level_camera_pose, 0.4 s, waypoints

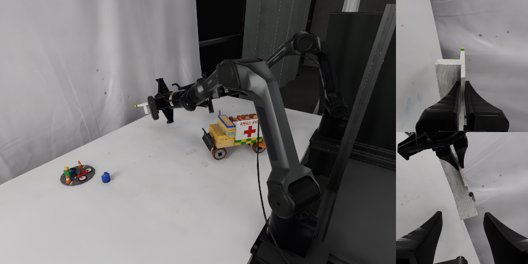R -29 333 932, -97 23 -2, -20 -78 59, 55. L -167 333 870, -66 32 68, -21 -95 24, 5. Camera 497, 0 47 88, 100 0 0
R493583483403523498480422559055 L458583468434532568479405524005

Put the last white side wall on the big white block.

R491585489402521500480406529056 L458584467433532567479405524000
